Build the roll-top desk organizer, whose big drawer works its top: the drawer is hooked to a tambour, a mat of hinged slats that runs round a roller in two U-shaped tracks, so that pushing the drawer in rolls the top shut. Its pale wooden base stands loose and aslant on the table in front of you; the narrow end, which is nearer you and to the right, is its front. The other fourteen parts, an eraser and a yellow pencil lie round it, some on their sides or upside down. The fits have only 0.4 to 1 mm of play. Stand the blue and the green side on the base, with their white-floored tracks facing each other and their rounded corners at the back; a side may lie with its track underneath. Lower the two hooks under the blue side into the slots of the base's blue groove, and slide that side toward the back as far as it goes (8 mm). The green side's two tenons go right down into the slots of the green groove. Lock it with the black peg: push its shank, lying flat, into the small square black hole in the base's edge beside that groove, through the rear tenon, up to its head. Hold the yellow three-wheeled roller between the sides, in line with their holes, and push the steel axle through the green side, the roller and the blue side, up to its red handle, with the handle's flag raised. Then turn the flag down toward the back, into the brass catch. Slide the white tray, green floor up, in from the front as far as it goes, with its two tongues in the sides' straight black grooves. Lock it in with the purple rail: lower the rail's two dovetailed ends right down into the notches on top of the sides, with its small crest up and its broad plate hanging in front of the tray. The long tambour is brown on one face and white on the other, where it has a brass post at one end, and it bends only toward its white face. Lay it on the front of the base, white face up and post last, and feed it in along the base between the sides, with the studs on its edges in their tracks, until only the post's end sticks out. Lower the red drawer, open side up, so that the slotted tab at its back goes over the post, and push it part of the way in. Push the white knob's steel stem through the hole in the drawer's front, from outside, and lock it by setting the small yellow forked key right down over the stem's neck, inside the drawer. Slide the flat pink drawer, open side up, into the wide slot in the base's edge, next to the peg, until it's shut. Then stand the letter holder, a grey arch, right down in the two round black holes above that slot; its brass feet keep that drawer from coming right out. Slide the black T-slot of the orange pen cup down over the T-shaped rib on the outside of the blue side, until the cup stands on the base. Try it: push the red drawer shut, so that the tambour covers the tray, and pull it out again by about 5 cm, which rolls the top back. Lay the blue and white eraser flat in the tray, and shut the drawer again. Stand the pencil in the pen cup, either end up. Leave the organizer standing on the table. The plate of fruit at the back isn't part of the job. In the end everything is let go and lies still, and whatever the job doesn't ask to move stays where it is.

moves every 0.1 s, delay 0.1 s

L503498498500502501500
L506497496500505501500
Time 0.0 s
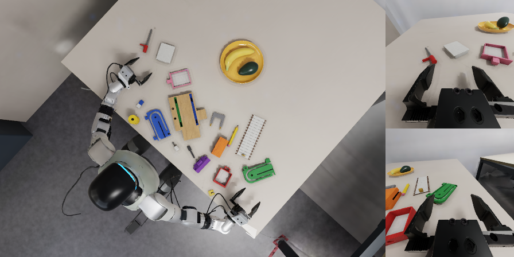C588 R566812189567507574574508433082e495790172 L445822337572527564563513423083e402800262

L511495492500508503500
L513495490500510503500
L517492486500514505500
L519492482499518506500
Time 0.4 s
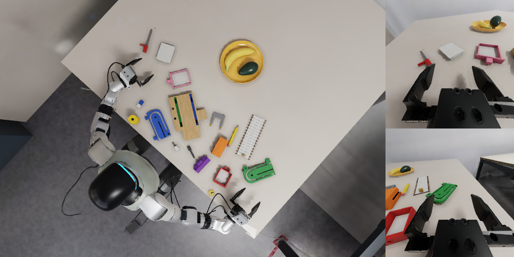C588 R566812189567507574574508433082e495790172 L449820335577529557555515418083e401799263

L520490478500521507500
L519491476499521507500
L518490475499521506500
L517490474499521506500
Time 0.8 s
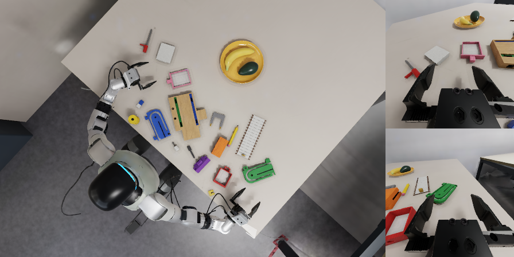C588 R566812189567507574574508433082e495790172 L456817326586538535529519406083e399796266

L515490473499522505500
L514489473499522505500
L512490473499522505500
L511490472499521506500
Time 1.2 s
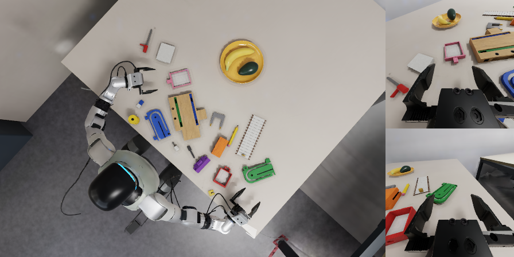C588 R566812189567507574574508433082e495790172 L461814316589545510501519402083e398793269

L509490472499521506500
L508490472499521506500
L506491473499521505500
L505491473499521505500
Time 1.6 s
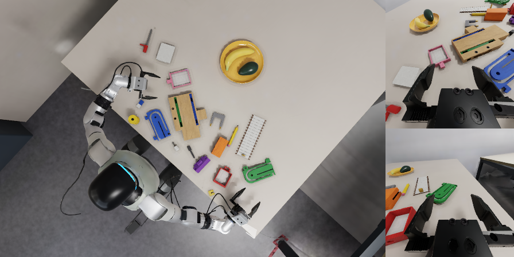C588 R566812189567507574574508433082e495790172 L464812306584553487474518405083e398790272

L504492474499521505500
L503492474499522506500
L501495474499522506500
L498497475499521506500
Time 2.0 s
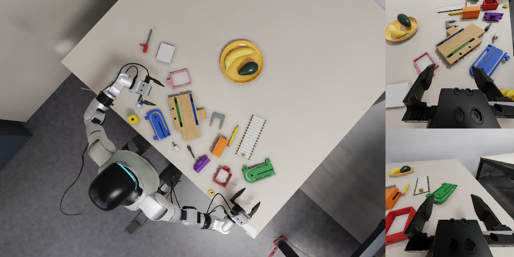C588 R566812189567507574574508433082e495790172 L466810298575558468452515414083e400787275

L496500477499520506500e504487510
L495501478499520506500e505486511
L495503478498521506500
L495507477498521506500
